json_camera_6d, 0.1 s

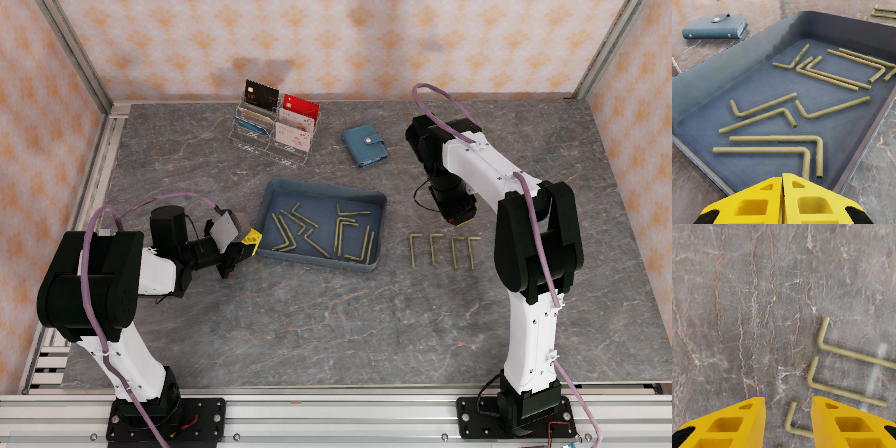R 246 -28 1022, 37 41 84, 29 80 -52, 24. L -162 28 1019, 80 -24 55, 50 78 -38, 0. Camera 952, 0 -50 -87
{"right": {"position": [0.246, -0.028, 1.022], "rotation": [0.884, -0.432, -0.180, 0.288, 0.805, -0.519], "gripper": 0.024}, "left": {"position": [-0.162, 0.028, 1.019], "rotation": [0.336, -0.579, -0.743, 0.495, 0.780, -0.383], "gripper": 0.000}}

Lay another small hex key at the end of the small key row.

{"right": {"position": [0.166, -0.057, 1.004], "rotation": [0.674, -0.736, 0.067, 0.702, 0.609, -0.369], "gripper": 0.025}, "left": {"position": [-0.166, 0.045, 1.031], "rotation": [0.349, -0.645, -0.679, 0.517, 0.737, -0.434], "gripper": 0.000}}
